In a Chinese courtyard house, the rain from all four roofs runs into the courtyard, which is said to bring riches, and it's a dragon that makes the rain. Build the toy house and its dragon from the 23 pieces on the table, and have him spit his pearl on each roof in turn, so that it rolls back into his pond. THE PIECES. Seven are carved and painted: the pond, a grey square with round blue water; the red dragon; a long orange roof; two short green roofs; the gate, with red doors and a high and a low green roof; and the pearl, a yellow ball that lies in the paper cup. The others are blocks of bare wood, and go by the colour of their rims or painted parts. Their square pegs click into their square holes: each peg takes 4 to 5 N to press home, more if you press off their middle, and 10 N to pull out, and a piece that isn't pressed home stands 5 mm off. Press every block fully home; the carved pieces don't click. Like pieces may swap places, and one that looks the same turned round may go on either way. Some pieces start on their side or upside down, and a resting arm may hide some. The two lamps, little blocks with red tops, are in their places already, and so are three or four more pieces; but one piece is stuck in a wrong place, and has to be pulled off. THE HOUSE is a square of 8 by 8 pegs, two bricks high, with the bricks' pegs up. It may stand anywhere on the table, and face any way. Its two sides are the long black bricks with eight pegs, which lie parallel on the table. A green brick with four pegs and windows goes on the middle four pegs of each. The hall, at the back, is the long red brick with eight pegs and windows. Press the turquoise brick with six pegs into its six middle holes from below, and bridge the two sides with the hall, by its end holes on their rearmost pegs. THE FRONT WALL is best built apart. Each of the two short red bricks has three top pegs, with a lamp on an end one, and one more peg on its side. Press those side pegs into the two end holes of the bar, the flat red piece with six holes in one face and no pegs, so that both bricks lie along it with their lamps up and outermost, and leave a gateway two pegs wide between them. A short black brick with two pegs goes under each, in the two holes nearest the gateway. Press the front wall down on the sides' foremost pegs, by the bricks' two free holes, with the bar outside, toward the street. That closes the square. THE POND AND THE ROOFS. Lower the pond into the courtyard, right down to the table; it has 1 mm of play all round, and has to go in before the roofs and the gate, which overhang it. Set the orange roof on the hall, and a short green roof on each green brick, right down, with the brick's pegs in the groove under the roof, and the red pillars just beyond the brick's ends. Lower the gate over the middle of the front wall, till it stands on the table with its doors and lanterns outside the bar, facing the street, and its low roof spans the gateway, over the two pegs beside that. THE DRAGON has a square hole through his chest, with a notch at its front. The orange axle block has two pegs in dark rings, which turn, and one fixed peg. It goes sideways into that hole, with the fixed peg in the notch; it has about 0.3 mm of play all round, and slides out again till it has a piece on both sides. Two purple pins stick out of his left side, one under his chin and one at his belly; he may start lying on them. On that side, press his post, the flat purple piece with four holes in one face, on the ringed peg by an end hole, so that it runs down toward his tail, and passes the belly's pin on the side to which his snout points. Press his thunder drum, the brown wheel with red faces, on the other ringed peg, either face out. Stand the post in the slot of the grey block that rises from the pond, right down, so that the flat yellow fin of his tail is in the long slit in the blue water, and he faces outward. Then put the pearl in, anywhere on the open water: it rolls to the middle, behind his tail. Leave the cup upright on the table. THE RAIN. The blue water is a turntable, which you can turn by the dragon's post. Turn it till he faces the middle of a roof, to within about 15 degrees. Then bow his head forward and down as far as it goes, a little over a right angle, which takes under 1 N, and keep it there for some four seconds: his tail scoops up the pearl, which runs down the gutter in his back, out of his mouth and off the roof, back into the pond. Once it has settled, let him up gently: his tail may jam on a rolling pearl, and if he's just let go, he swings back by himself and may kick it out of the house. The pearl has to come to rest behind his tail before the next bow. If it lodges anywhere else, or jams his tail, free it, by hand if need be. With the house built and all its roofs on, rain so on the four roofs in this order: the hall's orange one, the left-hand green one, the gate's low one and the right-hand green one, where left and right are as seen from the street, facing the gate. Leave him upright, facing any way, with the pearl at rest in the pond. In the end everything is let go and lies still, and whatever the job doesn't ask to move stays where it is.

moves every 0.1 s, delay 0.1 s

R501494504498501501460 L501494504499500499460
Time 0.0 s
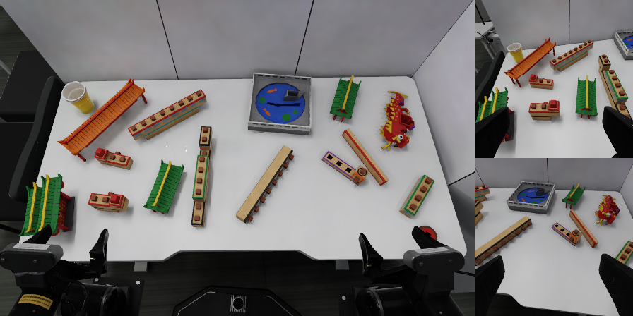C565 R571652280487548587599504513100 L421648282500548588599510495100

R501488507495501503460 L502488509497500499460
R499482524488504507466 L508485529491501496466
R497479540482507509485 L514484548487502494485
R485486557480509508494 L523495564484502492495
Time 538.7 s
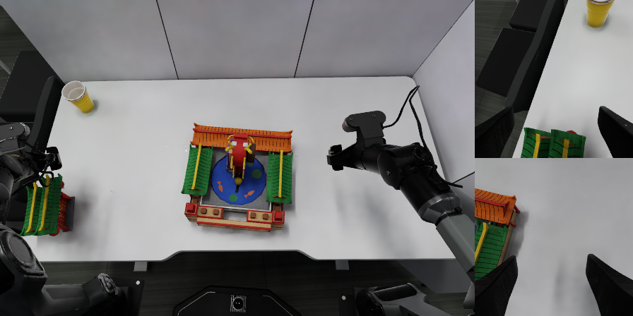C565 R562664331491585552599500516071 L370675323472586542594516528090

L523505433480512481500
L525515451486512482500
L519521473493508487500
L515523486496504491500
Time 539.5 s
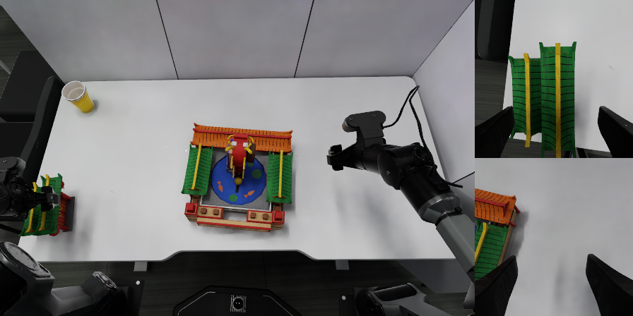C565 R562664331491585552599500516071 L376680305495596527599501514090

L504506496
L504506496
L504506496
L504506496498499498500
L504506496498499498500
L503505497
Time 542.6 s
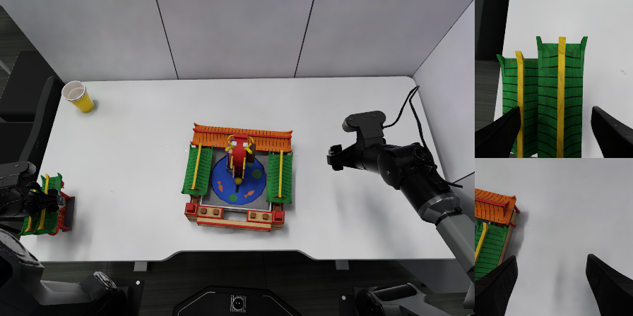C565 R562663331491585552599500516071 L375690307493596528599502516073

L506509499498501498495
L507508498498501497495
L507508497498501497495
L508508497498502497495
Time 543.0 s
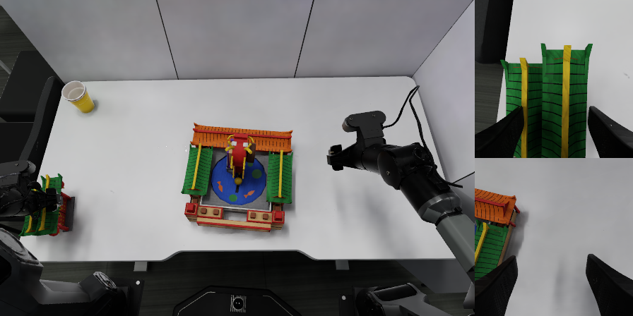C565 R562663331491585552599500516071 L374690308492596528599503516067

L509508497497501496495
L508508496497501496495
L508508496498501496495
L508508496498501496500
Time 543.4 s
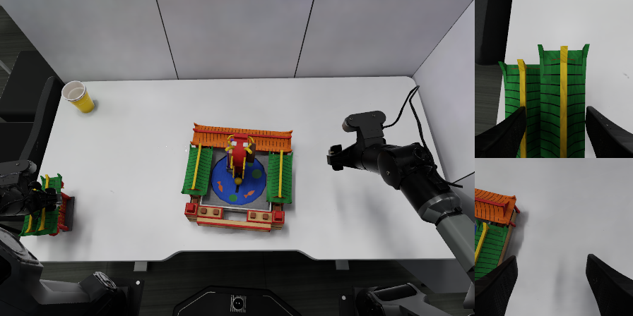C565 R562663331491585552599500516071 L374690308493596529599503515062

L507508495497501496500
L507508495497500496500
L506506496498500497500
L506504497
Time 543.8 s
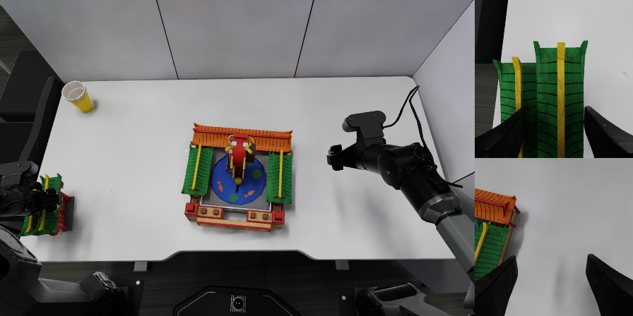C565 R562663331491585552599500516071 L375691308494596528599502515060

L505503497
L505503497
L504503497
L505503497
L504502498
L504502498
L504502498
L504502498
L504502498
L504502498
L504502498
L504502498
L504502498
L503502499
L502501499
L502501499
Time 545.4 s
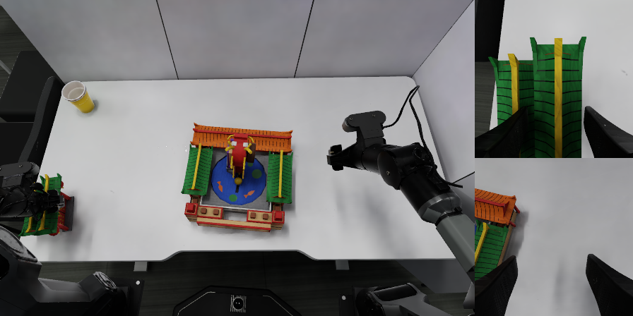C565 R562663331491585552599500516071 L376692307495596527599501515060

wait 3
L501500500499500499460
L501500500499500499460
L500500500500500500460
L500500500500500500460
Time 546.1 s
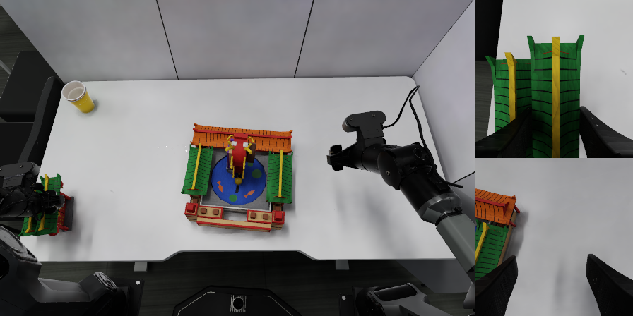C565 R562663331491585552599500516071 L376692307495596527599500515048

L500500500500501500460
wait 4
L500492500
L500484500
L516474506502505499490
L529464513505508499490
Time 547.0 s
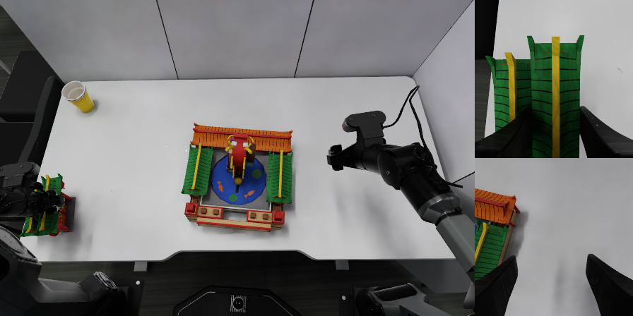C565 R562663331491585552599500516071 L380689307500597526599497512048

L550460520510514499490
L566460522513518498490
L579464517514521495490
L586469510514522493490
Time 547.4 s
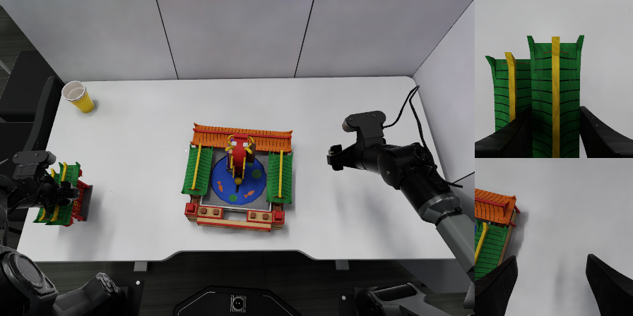C565 R562663331491585552599500516071 L398679312508594535600494494048

L587471501513525493490
L587470497513528493490
L585468492512532494490
L584466489511535495490
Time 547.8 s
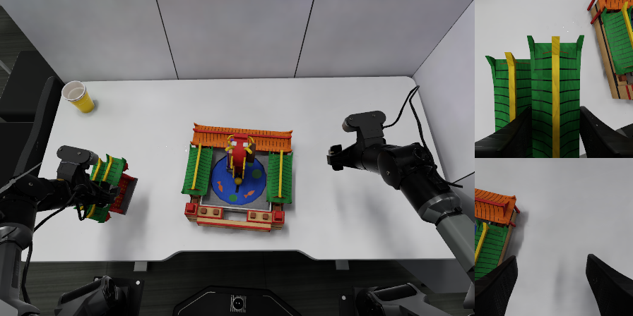C565 R562663331491585552599500516071 L428671311528588539592487462048

L583461485510540498490
L581456485510543500490
L578450487511544504490
L576449488512544508490
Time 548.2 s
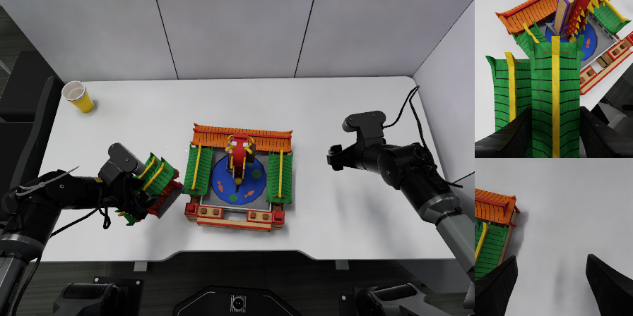C565 R562663331491585552599500516071 L456660305547585526561491421048

L576457487512542511490
L578465485512540512490
L573490481509535512490
L567511479506530513490
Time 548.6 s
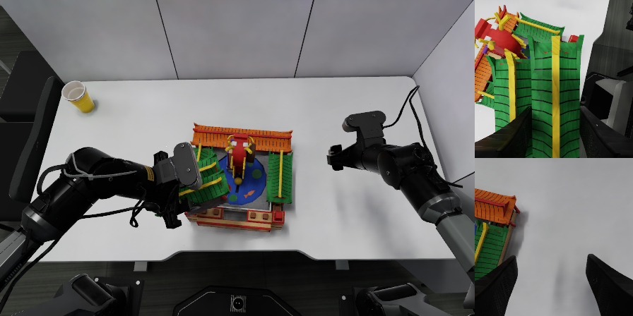C565 R562663331491585552599500516071 L482650299544589511515505401048

L547536482502522514490
L532550488499516514490
L516545496499508509490
L507537500499504506490
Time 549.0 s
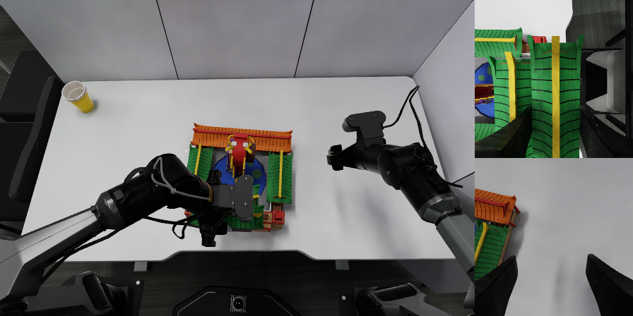C565 R562663331491585552599500516071 L493668291527596498492500400048

L504524503
L505515506503501499490
L506506507504501497490
L506500507504501496490
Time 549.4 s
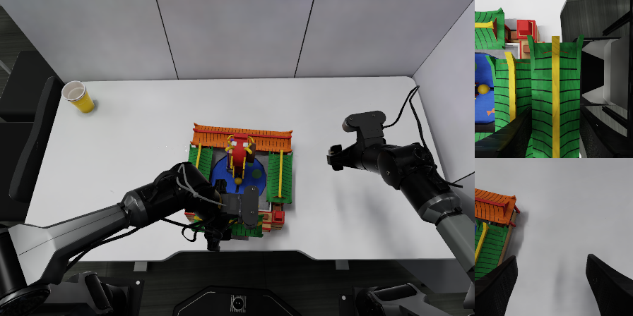C565 R562663331491585552599500516071 L492674291524597496491498400048

L506496506504501496490
L506495506503500497490
L505494505503500497490
L505494505503500497490
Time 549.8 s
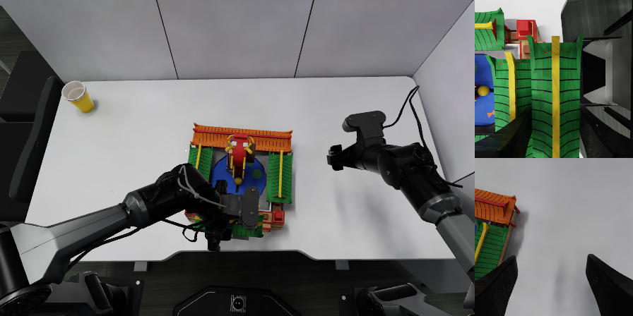C565 R562663331491585552599500516071 L493675291524597496491499400048

L505494505503500497490
L505494505503500497490
L505494505503500497490
L505494505503500497490
L504495504503500497490
L503495503502500498490
L502496502
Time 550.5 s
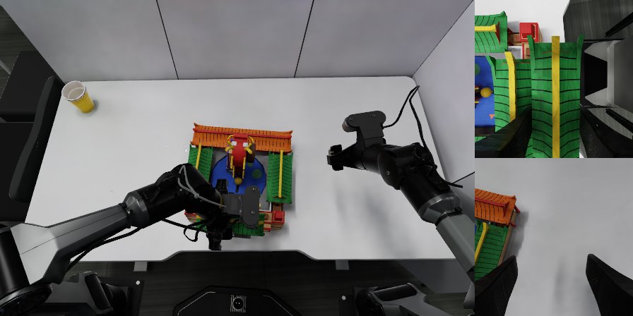C565 R562663331491585552599500516072 L493674292526597498491500400048

L501496501
L501496502
L501496501
L501496501
L501497501
L501497501
L501497501
L501497501
L501497501
L501497501
L501497501
L500498501
hold
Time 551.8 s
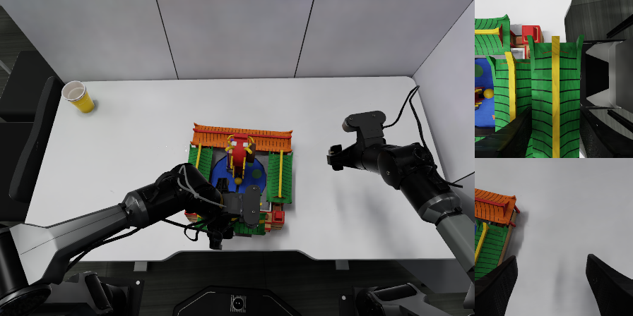C565 R562663331491585552599500516072 L494674292526596499491501400048

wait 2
L500502500
L501505499
L501507499
L500509499
L498512498
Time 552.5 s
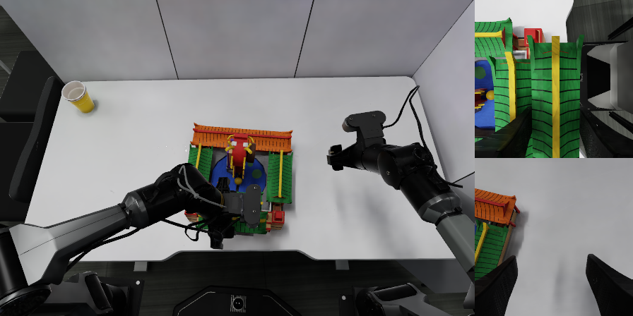C565 R562663331491585552599500516072 L495674293528596500491502400048

L498514497
L498515497
L498516497
L498515497
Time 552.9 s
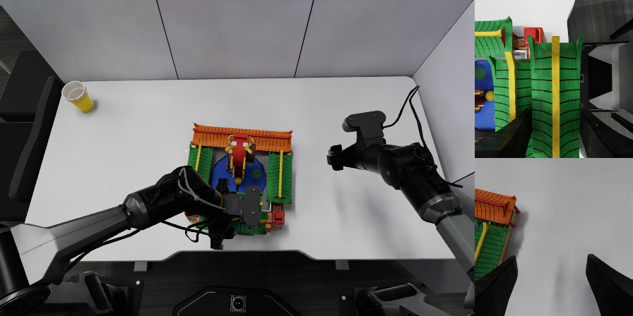C565 R562663331491585552599500516072 L495676293528596501491503400048

L498516497
L500500500500500500490
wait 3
L497505496498500503490
L494508493496500505490
L492510491495501507490
L490512489494501509490
L491511490495500508490
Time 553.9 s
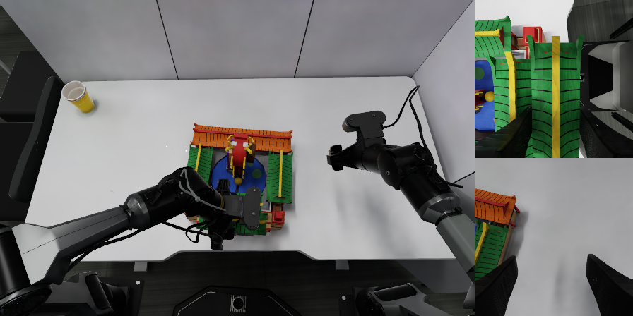C565 R562663331491585552599500516072 L494676292526596500489502401048

L492509492495500506490
L494507495497499504490
L494507496497499504490
L495506496497499504490
L494506496497499504490
L495506496497499504490
L495506496497499504490
L495506496497499504490
L495506496497499504490
L495506496497499504490
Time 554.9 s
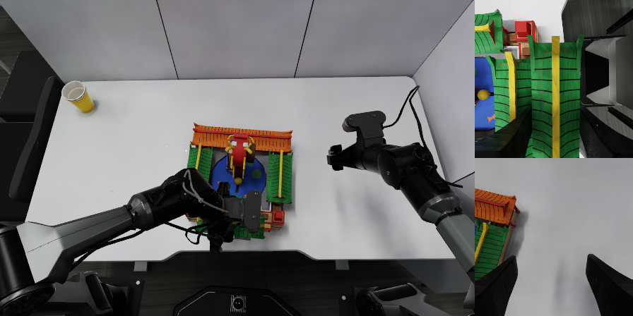C565 R562663331491585552599500516072 L494677291524597498489501401048

L495506496497499503490
L495505497498499503490
L495504497498499503490
L495504497498499503490
L494504497498499502490
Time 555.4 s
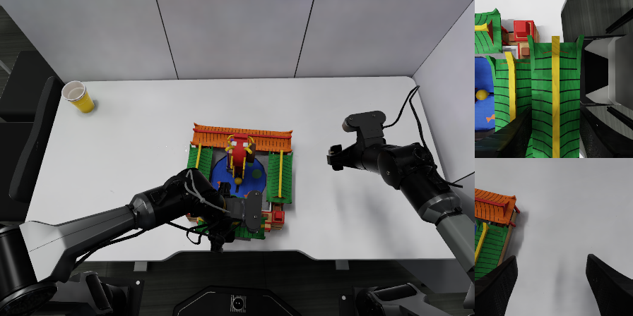C565 R562663331491585552599500516072 L494678291523597498489500401048

L494504497498499502490
L494504497498499502490
L494504497498499502490
L494504497498499502490
L494504497498499502490
L495504497498499502490
L495504496
L496504496
L496504496
L497505498499500501490
L499507499
L500507499
L500510499
L499512499
L499512499
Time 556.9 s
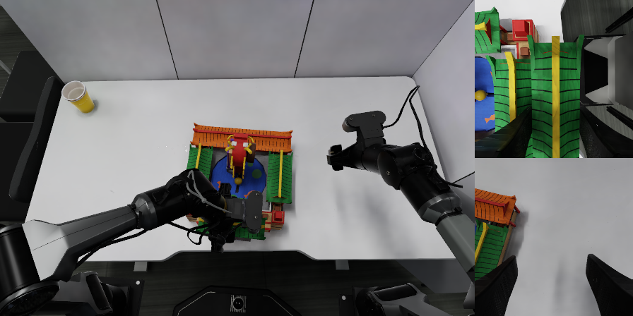C565 R562663331491585552599500516072 L494679290523597497489500401048

L500511500
L500512500
L500511501
L500511501
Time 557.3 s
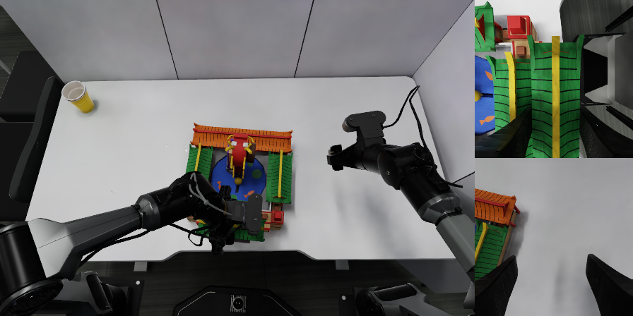C565 R562663331491585552599500516072 L494682290522597497489499401048

L500511501
L501510501
L501510502
L501511502
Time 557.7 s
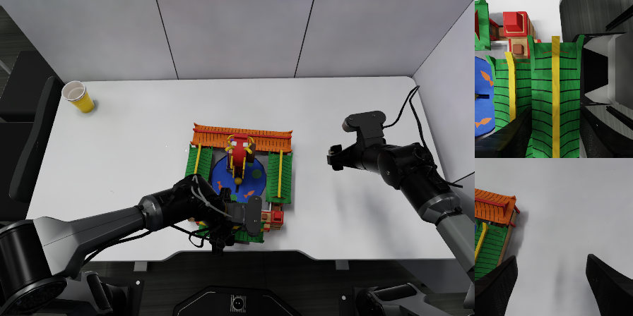C565 R562663331491585552599500516072 L494685290522598496489499401048

L501510502
L501510502
L500511502
L501510502
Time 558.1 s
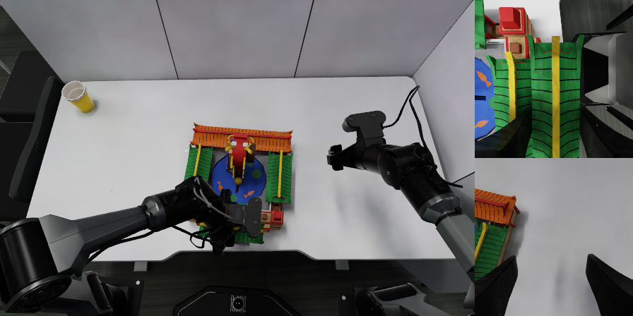C565 R562663331491585552599500516072 L493687290522598496489499401048

L501510502
L501511502
L501510502
L500500500
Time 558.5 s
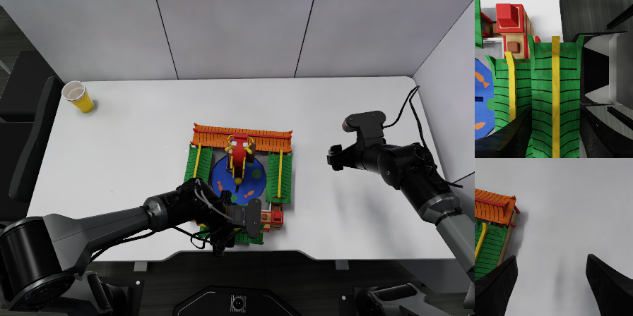C565 R562663331491585552599500516072 L493688290522597496489499401048

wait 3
L501495501
L501488501
L501479501
L501472501
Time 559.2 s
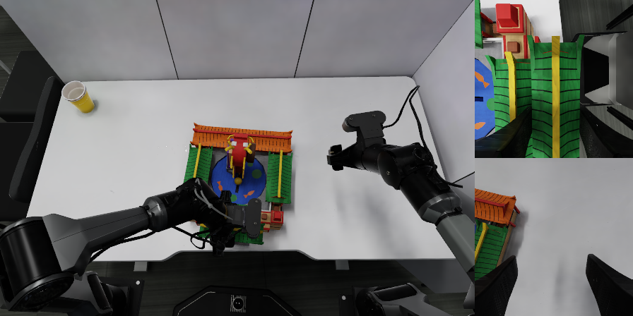C565 R562663331491585552599500516072 L493687289521598495489498401048

L501466502
L501465503
L502464504
L503464504503500498490
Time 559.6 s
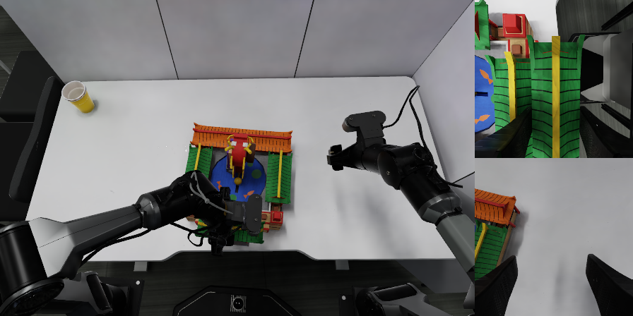C565 R562663331491585552599500516072 L493678289520598494490496401048

L503470508505500495490
L503475513506499492490
L505486513506500492490
L507494511506500493490
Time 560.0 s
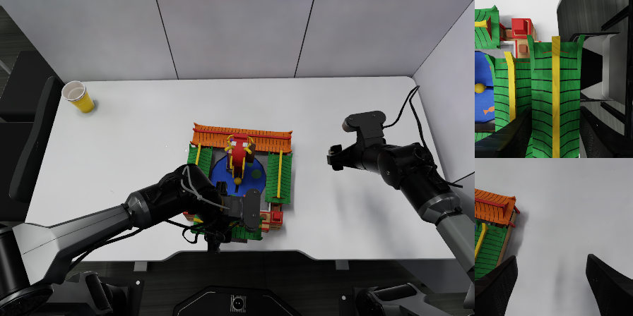C565 R562663331491585552599500516072 L491673290521598496491498400048

L509499508505501493490
L509501506504501494490
L509498506504501494490
L510495506504501494490
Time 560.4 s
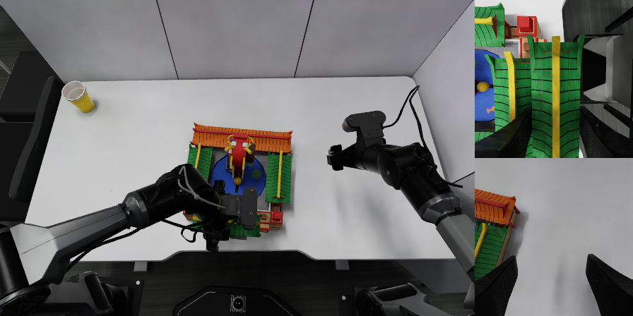C565 R562663331491585552599500516072 L491676291522598497492499400048

L510494506503501495490
L510493505503501495490
L509493505503501495490
L509493505503501495490
L509493505503501495490
L509493505503501495490
L509493505503501495490
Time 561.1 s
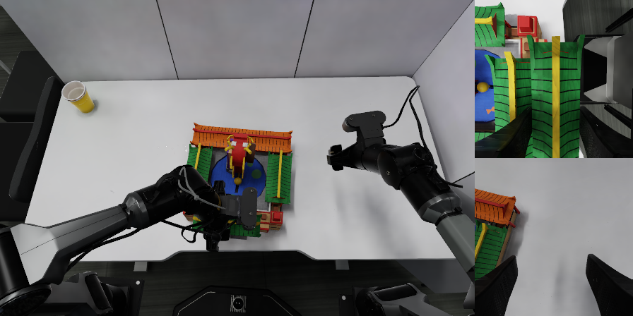C565 R562663331491585552599500516072 L491676291523597498492499400048

L508493505503501495490
L506494504502501496490
L504495503
L503495502
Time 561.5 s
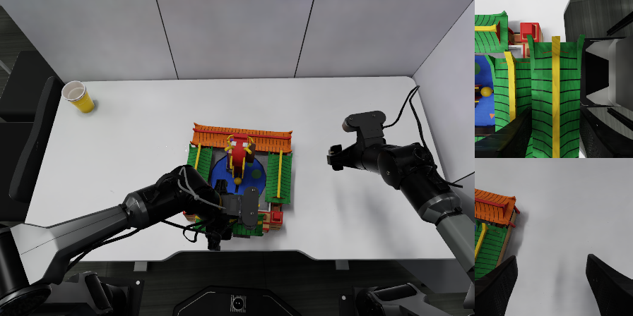C565 R562663331491585552599500516072 L493675292525597498490501400048

L503495502
L503496502
L503495502
L503495502
L503496502
L503496502
L503495502
L503495502
L503496502
L503496502
L503495502
L503495502
L503495502
L502495501
L502494501
L502495501
L502496501
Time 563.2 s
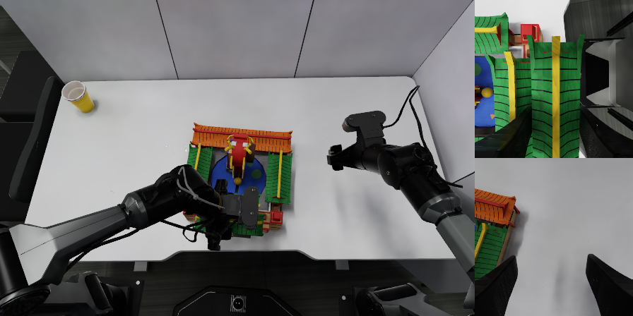C565 R562663331491585552599500516072 L493675292526597498490501400048

L502496501
L502496502
L502496502
L502496501
L502496501
L501497501
L501497501
L501497501
L501497501
L501497501
L501497501
L502498501
L501498501
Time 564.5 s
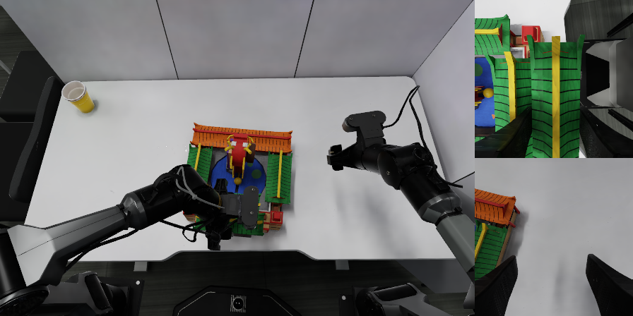C565 R562663331491585552599500516072 L493674292527596499490502400048

L501499500
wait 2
L501502500500500502490
L500504500
L500506500
L499510499
L499512499
L499514499500500503490
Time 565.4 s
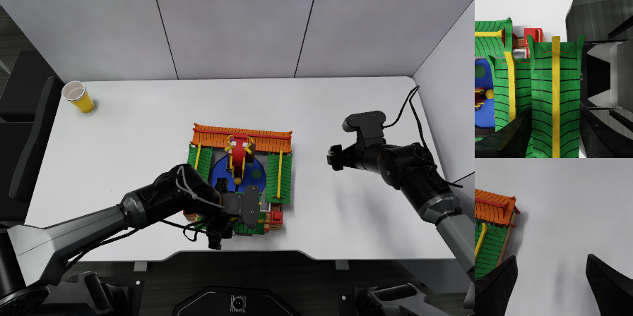C565 R562663331491585552599500516072 L494674292527596500491503400048

L498516498500500503490
L498517498500500503490
L497516499500500503490
L497516499500501503490
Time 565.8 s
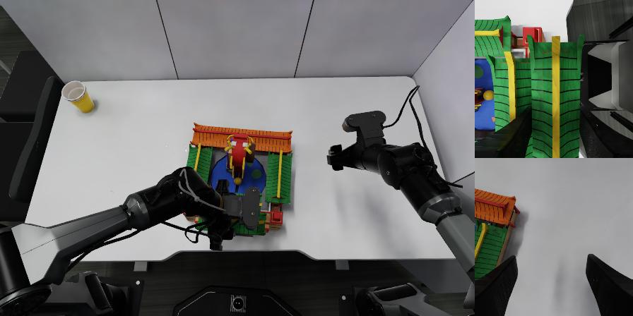C565 R562663331491585552599500516072 L494676292527596500491503400048

L497517499500501503490
L500500500500500500490
hold
hold
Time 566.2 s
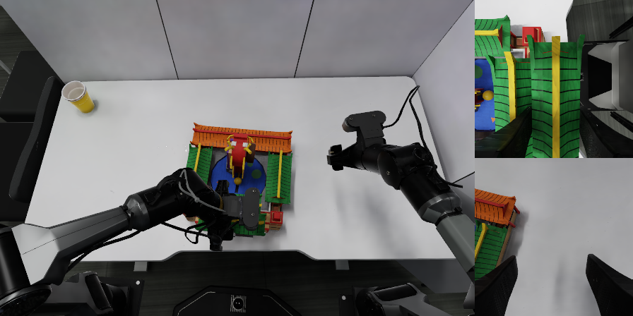C565 R562663331491585552599500516072 L494676292527596500490503400048

hold
L496505498499501503490
L492508496498501506490
L490510495497501508490
L487512493496502510490
L488511494496502510490
L488511493497501509490
L488511493497501508490
L488511493497500508490
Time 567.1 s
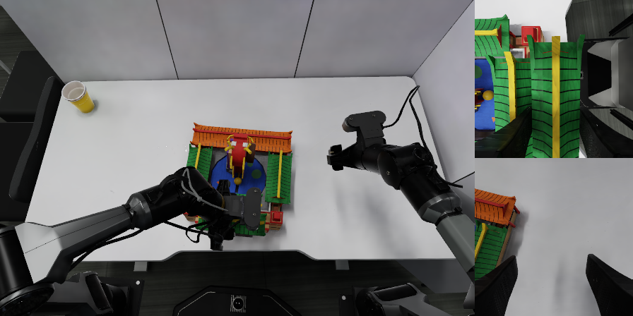C565 R562663331491585552599500516072 L494676292525597500490503401048

L488511494496500507490
L488511493496500507490
L488511493496500507490
L488511494497501507490
L488511494497501507490
L488511494497501507490
L488511494497500507490
L488511494496501507490
L489511494496500507490
L489511494496500507490
L489511494497501507490
L489511494497500507490
L489511494496500507490
L489511494496500507490
L489511494496500507490
L489511494496500507490
L489511494496500507490
L489510494497500506490
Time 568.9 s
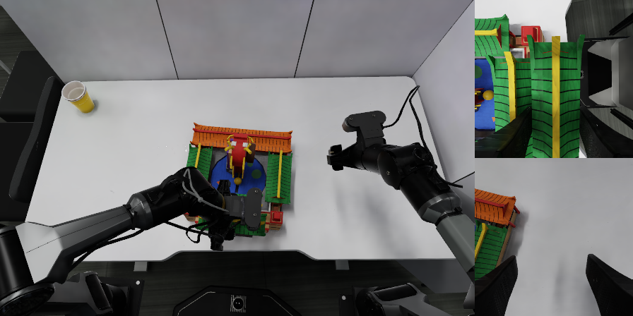C565 R562663331491585552599500516072 L494676292525597500489503401048

L489510494497500506490
L490509494497500506490
L488510494497500506490
L485511494496500507490
L484511493496500507490
L483511492496501507490
L483511492496501507490
L483511492496501507490
L483511492496501507490
L483511492496501507490
L484511493496501507490
L484511493496501507490
L484511492496501507490
L484511492496501507490
L482511492496500507490
L480511492496500508490
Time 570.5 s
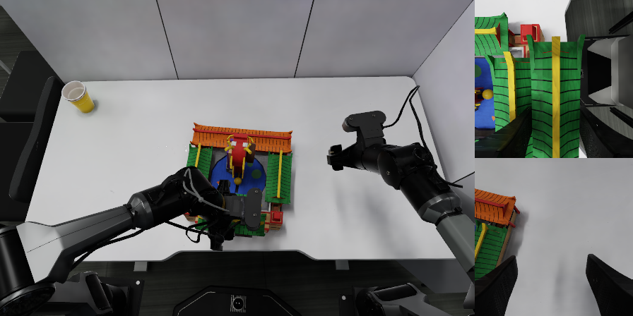C565 R562663331491585552599500516072 L493677291522597499489501401048

L479510492496500509490
L486505495498499506490
L486504496498498505490
L487504496498498505490
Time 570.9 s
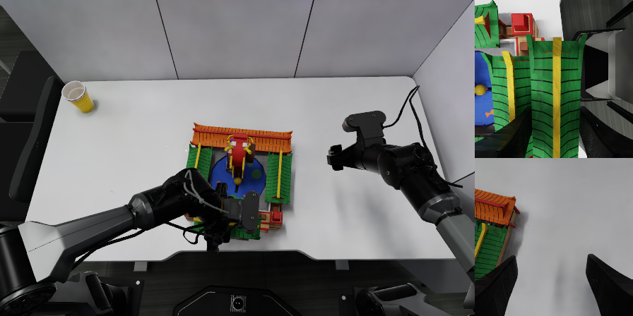C565 R562663331491585552599500516072 L491678291520598498488500401048

L487504496498498505490
L487504496498498505490
L487504496498498505490
L487504496498497504490
L487504496498497504490
L487504496498497504490
L490504497498498503490
L493505498499499503490
L496506499499499502490
L498506500500500501490
L499505500
L498506500
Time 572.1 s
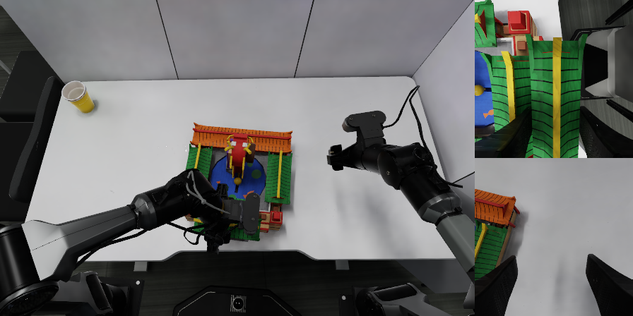C565 R562663331491585552599500516072 L491680290518598497487499401048

L498508501
L498508501
L498509502
L498509502
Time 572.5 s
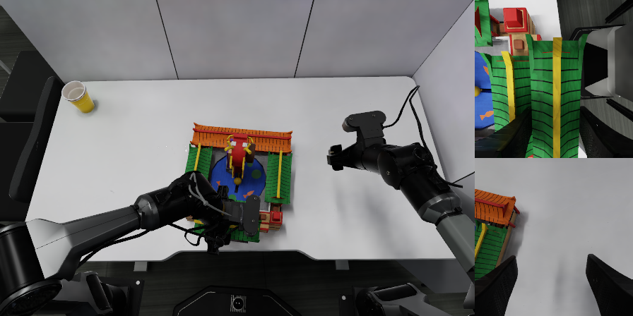C565 R562663331491585552599500516072 L491682290518598497486499401048

L498508502
L499508502
L499508502
L499508503
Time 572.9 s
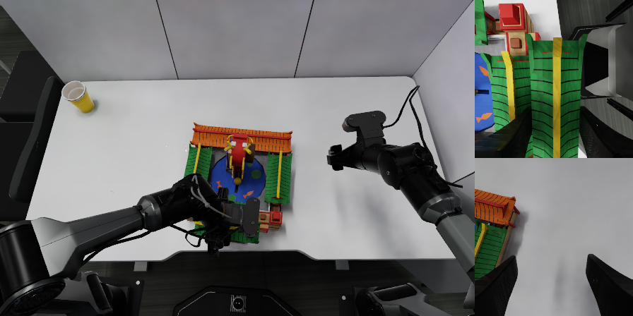C565 R562663331491585552599500516072 L491685290517598497486499401048

L499508503
L499508503
L499507503
L499508503
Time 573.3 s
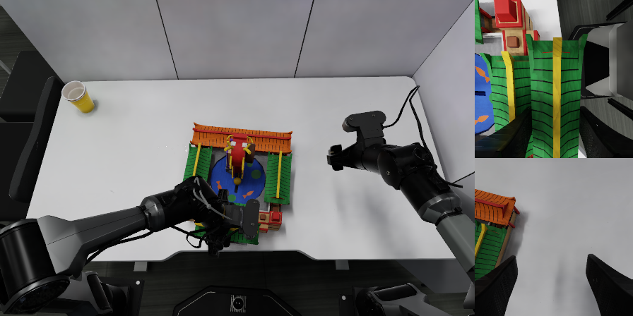C565 R562663331491585552599500516072 L491687290517598497486499401048

L499508503
L499508503
L499508503
L499508503
